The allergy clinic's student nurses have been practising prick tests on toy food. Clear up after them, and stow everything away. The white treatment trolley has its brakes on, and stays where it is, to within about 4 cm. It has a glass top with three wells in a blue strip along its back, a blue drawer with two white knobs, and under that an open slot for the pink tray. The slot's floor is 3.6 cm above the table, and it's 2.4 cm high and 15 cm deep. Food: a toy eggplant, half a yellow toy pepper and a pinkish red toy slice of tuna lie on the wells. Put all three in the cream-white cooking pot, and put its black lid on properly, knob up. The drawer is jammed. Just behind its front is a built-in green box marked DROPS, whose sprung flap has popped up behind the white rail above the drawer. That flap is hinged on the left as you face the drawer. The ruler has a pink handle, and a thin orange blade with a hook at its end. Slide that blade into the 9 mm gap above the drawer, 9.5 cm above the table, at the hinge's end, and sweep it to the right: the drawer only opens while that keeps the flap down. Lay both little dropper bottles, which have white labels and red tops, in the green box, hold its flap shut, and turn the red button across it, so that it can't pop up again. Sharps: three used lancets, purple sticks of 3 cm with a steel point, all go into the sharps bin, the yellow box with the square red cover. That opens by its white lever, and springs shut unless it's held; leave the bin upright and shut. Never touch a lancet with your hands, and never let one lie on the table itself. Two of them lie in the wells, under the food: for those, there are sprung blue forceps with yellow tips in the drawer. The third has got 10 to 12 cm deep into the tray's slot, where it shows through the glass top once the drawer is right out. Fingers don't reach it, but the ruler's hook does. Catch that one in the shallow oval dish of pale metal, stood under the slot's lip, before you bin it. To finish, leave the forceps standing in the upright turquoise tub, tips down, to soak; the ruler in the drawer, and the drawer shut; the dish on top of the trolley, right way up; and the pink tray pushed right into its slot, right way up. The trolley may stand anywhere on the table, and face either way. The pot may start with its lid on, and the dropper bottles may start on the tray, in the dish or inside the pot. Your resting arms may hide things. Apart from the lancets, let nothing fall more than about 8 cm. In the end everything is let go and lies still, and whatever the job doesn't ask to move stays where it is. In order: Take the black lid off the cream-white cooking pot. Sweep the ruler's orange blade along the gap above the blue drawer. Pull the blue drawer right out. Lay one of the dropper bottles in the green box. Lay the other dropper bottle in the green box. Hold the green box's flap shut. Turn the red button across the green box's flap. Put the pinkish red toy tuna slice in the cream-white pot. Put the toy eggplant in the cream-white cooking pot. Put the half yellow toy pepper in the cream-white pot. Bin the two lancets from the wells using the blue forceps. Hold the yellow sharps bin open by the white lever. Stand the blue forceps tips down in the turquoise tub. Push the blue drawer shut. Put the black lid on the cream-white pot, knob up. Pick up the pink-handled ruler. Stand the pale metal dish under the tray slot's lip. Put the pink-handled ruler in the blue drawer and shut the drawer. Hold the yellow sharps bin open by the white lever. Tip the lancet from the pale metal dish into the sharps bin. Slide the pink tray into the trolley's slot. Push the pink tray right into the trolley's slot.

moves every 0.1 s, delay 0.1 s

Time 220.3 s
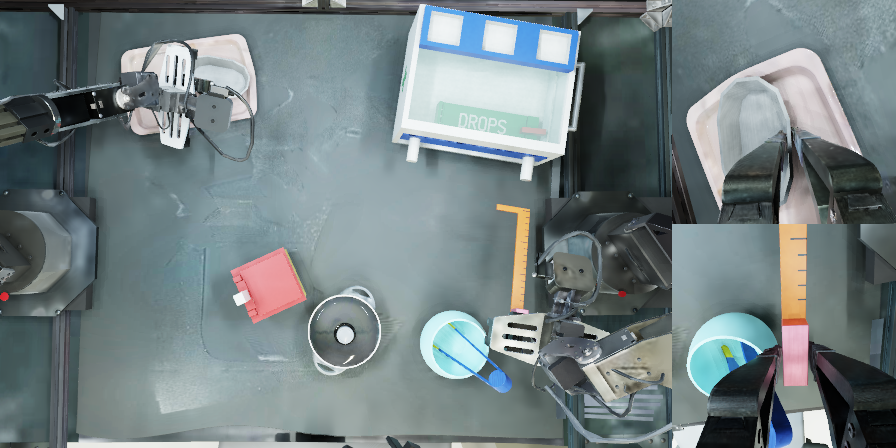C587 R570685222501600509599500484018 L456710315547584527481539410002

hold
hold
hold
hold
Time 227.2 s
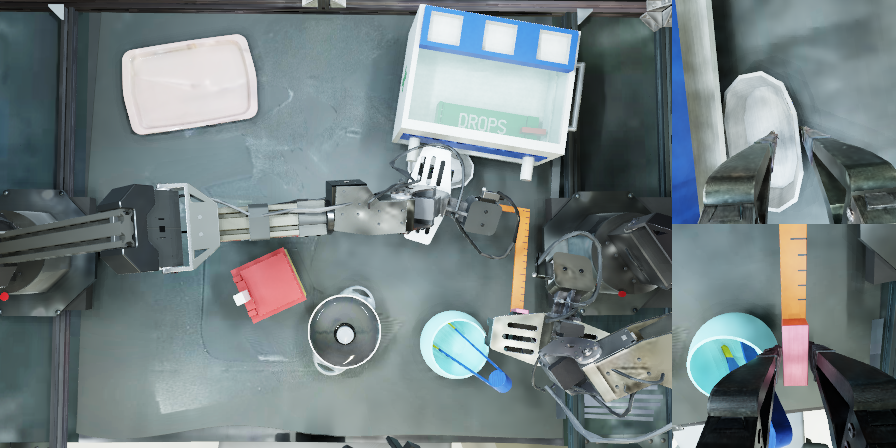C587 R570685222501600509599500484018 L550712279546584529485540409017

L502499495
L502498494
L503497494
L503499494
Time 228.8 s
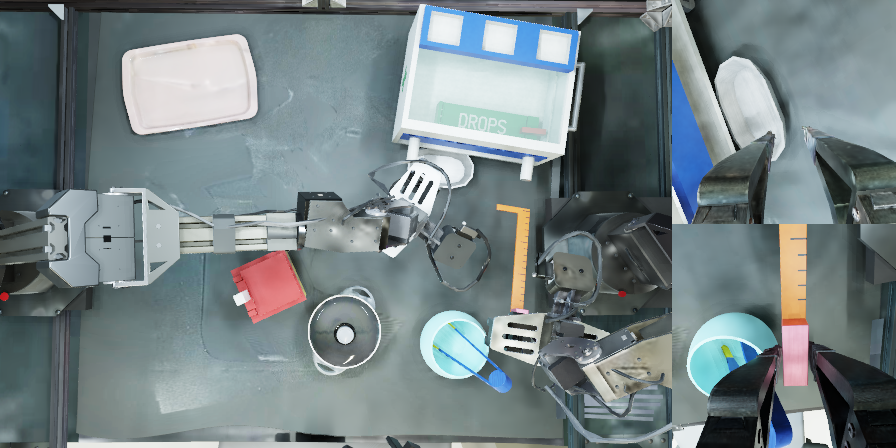C587 R570685222501600509599500484018 L539703272547584528455550426024

L480481496511518503505
R492502512 L479483499510518503506
R483504523 L479484501510518503500
R477506533 L479486503510518503505
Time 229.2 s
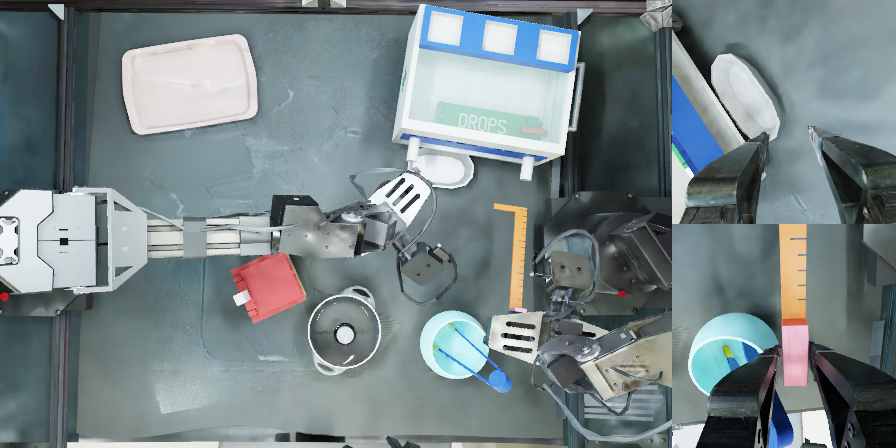C587 R568685224501600508599500485018 L533700271549583528436555446031

R475507535 L478488505511518504500
R477510530502501499490 L478487510511517504506
R477512525504501500490 L478488513511517504500
R479515517505500500490 L479488517510516504505
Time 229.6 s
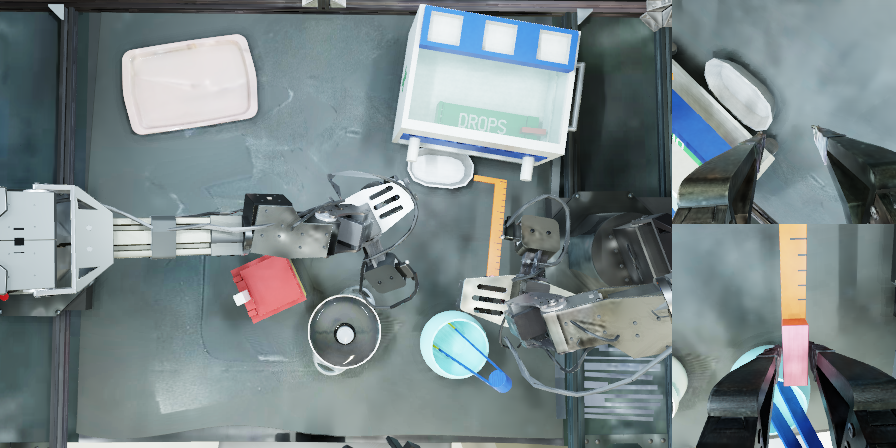C587 R562688234503599510599499483018 L527698271550582527424557468037

R481518513506500500490 L480490519510516504500
R482518510506500500490 L482491518509515503500
R484515508506500500490 L485492516508513503500
R487512507505500501490 L487493514506510502500
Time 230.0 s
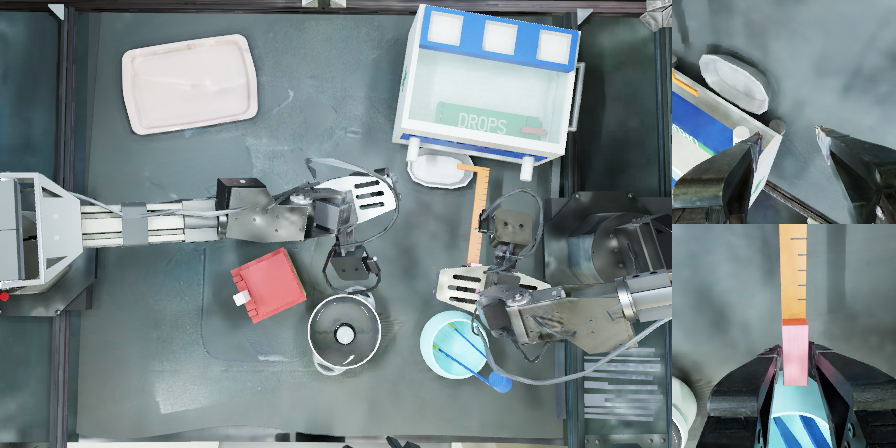C587 R556695239504598517599498484018 L521695276551582526416554494040

R490506504503500501490 L491494510503505501500
R492505504 L492497508502504501500
R493505504502501501490 L493498508502504502500
R493505504 L493498509503504502500
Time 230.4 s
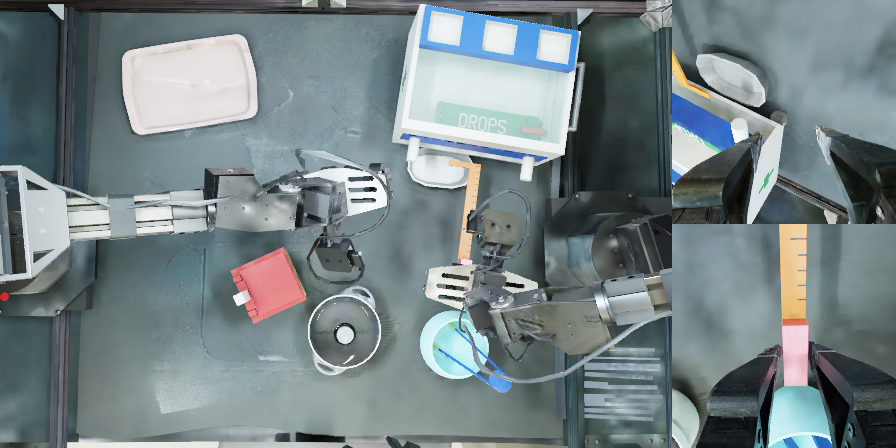C587 R554699240505598521599498484018 L519694278552582525415552506040

R493505504503501501490 L493498510503503501500
R493505504 L493497510503504501500
R493505504503500500490 L493498509502504502500
R494503503 L494498508501503501500
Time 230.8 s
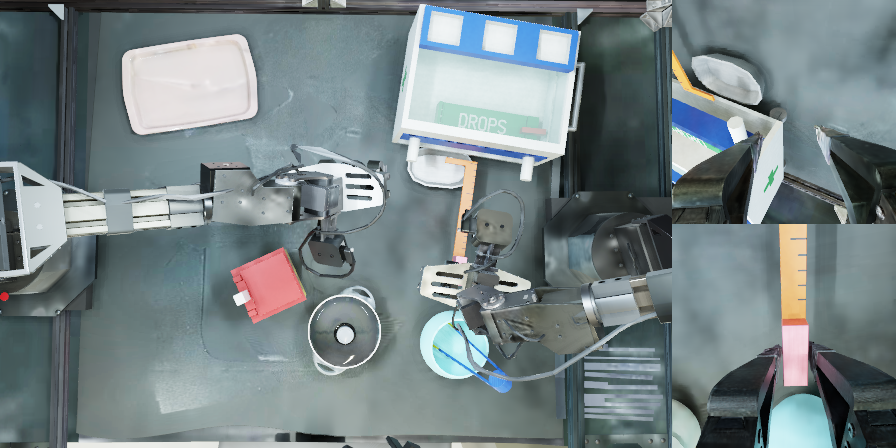C587 R553701241505597523599498484018 L518695280552582525414550513040

R495500502 L494498507
R496498501 L495498504
R496498500 L496498504
R496498500 L496498503
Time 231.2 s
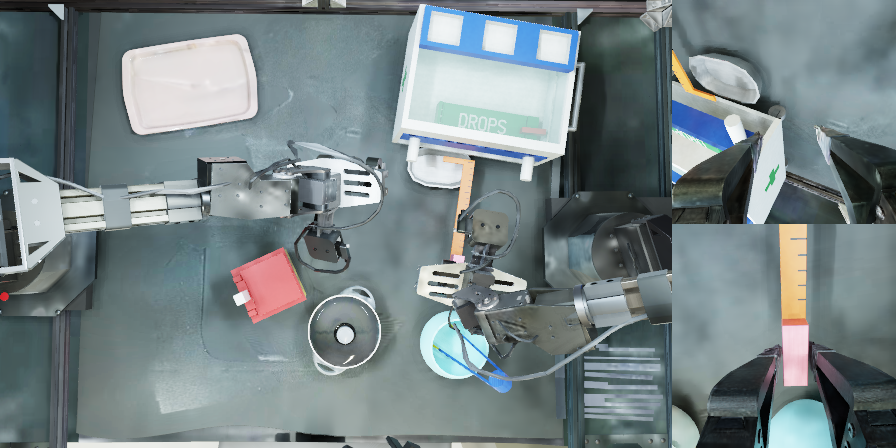C587 R552702242506597525599498484018 L518695281552582525414549516040

R496498501 L496498503
R497498500 L496499503
R498498501 L498499502
hold
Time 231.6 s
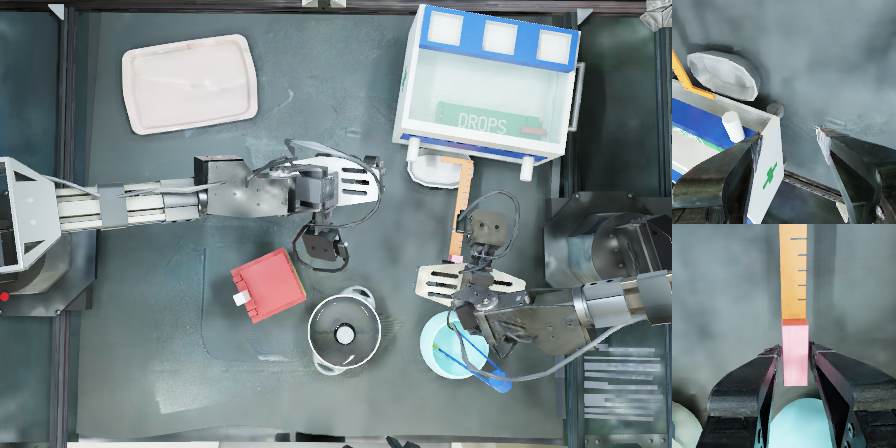C587 R551702242505597525599499484018 L517694282552582525414549515040

hold
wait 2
R501499508500501501490
R501498516499501502490
R504499524
